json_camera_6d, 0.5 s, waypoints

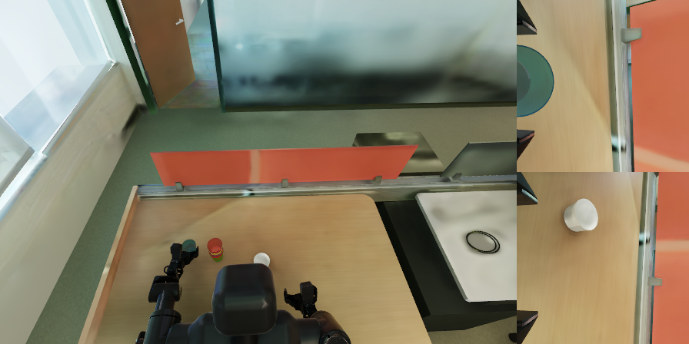R 177 526 1183, -17 -24 96, 98 -14 14, 107. L -378 401 1403, 14 -42 90, 99 11 -10, 100. Camera 1415, 1 -64 -77
{"right": {"position": [0.177, 0.526, 1.183], "rotation": [-0.096, -0.960, -0.261, 0.981, -0.136, 0.139], "gripper": 0.107}, "left": {"position": [-0.378, 0.401, 1.403], "rotation": [0.058, -0.901, -0.431, 0.989, 0.111, -0.099], "gripper": 0.100}}

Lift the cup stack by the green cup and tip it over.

{"right": {"position": [0.177, 0.526, 1.183], "rotation": [-0.096, -0.960, -0.261, 0.981, -0.136, 0.139], "gripper": 0.107}, "left": {"position": [-0.376, 0.398, 1.366], "rotation": [0.060, -0.901, -0.429, 0.989, 0.112, -0.099], "gripper": 0.107}}
